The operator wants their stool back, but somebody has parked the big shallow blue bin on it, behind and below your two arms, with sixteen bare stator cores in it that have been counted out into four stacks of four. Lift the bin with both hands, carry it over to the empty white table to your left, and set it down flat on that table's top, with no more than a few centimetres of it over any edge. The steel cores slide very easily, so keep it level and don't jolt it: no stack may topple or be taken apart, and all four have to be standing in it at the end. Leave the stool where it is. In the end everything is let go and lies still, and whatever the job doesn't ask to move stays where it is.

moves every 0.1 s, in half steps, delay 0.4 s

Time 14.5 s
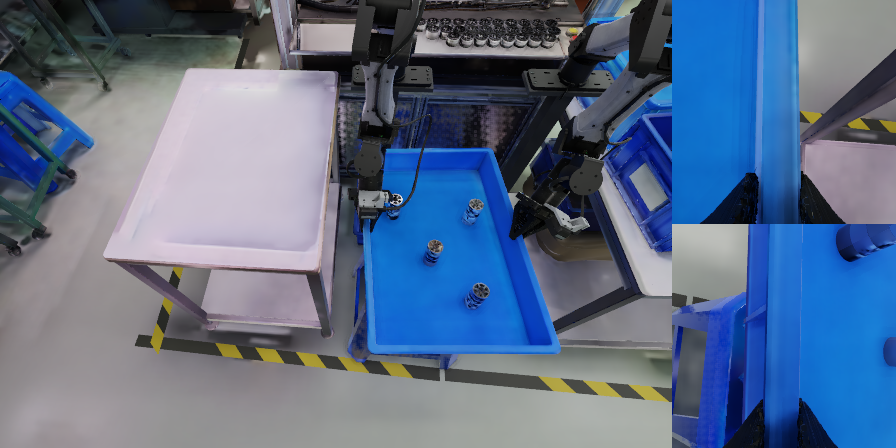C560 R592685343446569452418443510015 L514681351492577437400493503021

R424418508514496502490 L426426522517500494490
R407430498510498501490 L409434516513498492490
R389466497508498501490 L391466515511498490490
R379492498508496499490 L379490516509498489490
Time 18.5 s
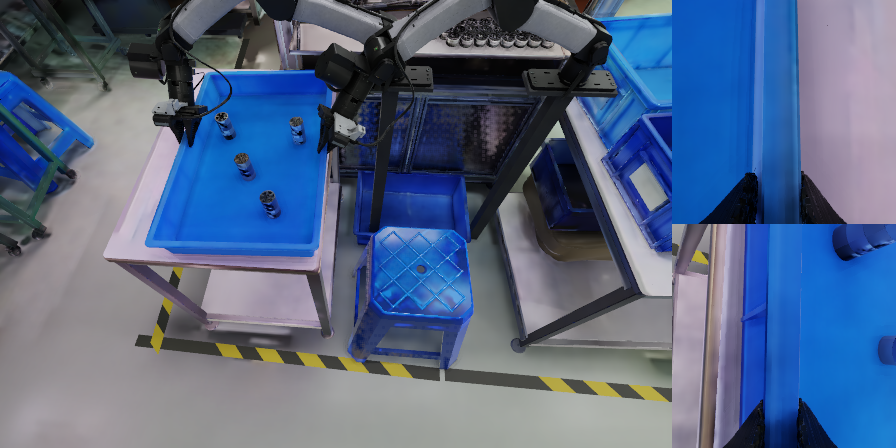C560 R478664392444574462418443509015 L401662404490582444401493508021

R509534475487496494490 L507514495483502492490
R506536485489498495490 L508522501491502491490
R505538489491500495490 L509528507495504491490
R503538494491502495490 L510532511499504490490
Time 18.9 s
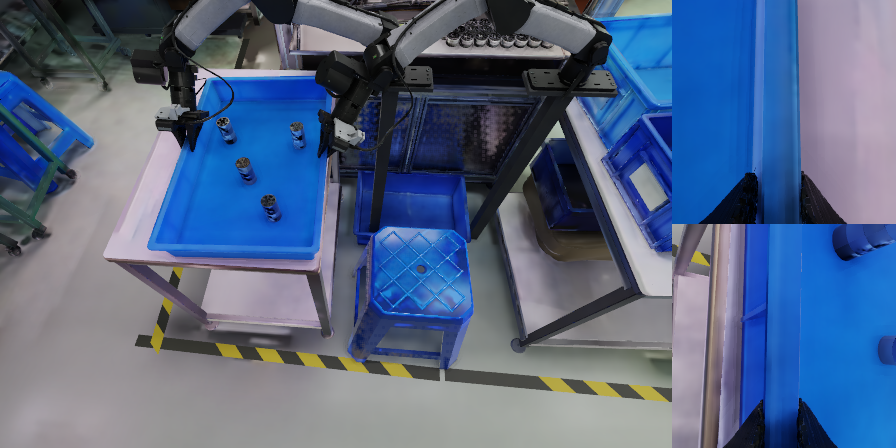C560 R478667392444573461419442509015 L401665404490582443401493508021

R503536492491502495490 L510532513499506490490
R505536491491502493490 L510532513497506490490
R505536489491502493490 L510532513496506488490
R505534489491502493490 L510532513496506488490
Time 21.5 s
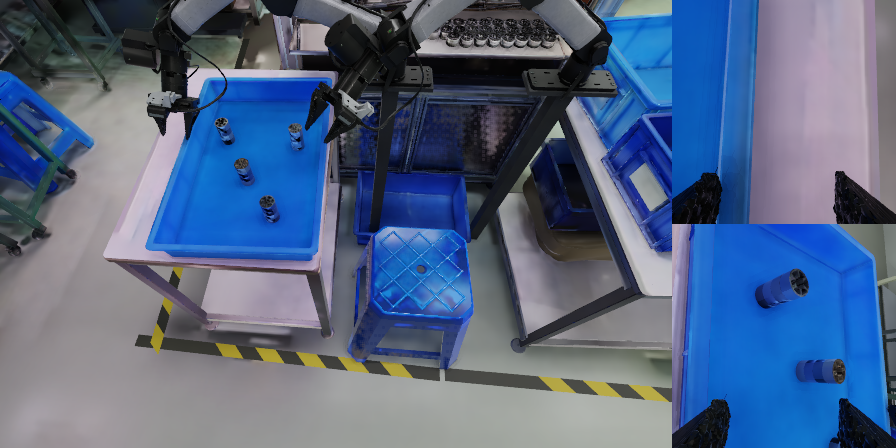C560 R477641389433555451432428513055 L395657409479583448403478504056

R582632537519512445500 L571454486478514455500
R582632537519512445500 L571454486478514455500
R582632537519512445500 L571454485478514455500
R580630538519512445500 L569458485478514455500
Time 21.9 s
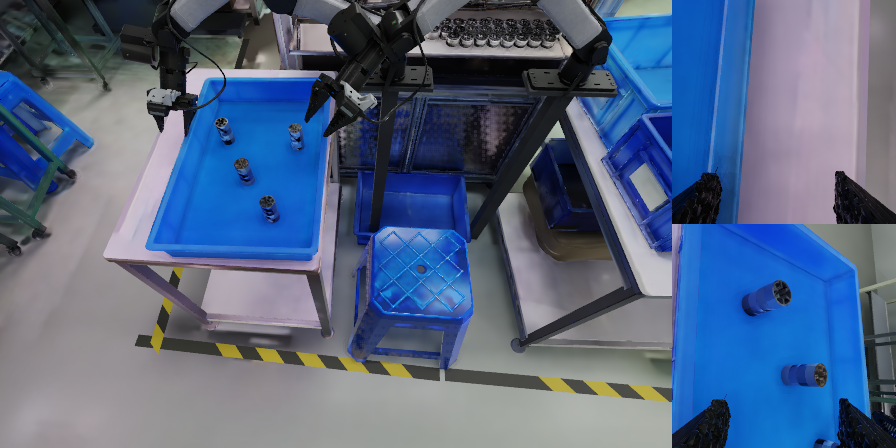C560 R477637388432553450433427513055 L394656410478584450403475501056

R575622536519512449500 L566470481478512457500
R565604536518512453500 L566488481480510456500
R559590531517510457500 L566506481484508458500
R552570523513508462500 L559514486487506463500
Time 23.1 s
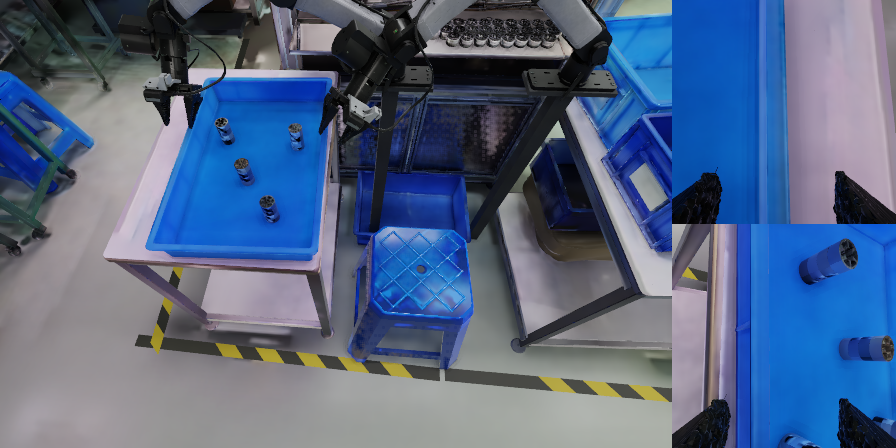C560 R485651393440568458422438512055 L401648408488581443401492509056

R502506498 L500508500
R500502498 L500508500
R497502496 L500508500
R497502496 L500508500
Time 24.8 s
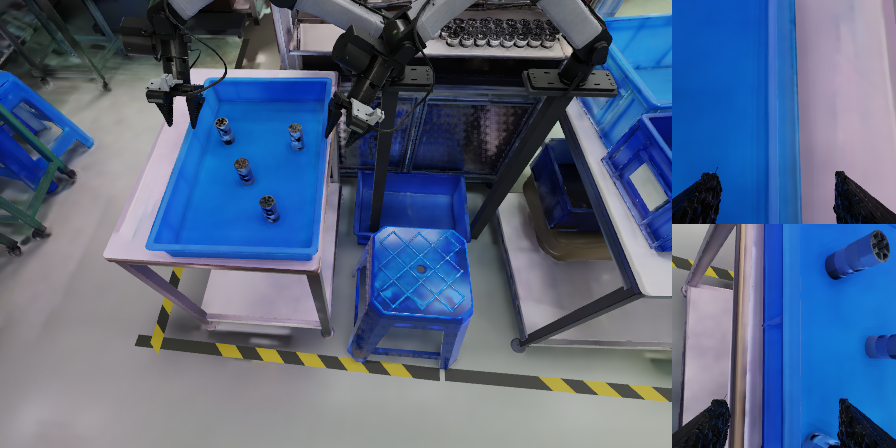C560 R488655393445572458418444511055 L402649409490582443401494509056

done
